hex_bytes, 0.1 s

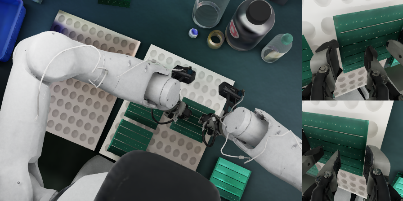R 173 1189 113, -32 93 15, 85 36 -39, 36. L 96 1191 143, 33 93 -15, 84 -36 -40, 37. Camera 1255, 0 99 15, 100 0 0

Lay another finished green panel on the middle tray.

867776836800800800B558647757C2800800800B55
